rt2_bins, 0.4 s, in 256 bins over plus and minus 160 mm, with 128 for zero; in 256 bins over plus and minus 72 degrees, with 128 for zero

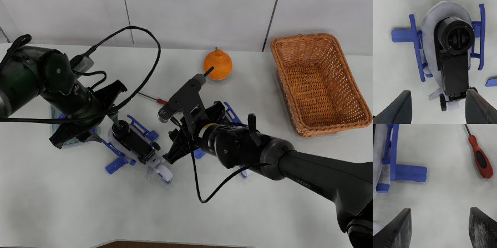R 353 40 124, 45 47 -75, 79 -61 9, 39. L 311 185 183, 9 -20 -98, 71 -67 20, 41. Camera 16 0 761, 48 4 -88, 7 -100 0

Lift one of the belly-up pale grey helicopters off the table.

0 68 130 102 145 123 132 144 128 128 128 128 128 128 148
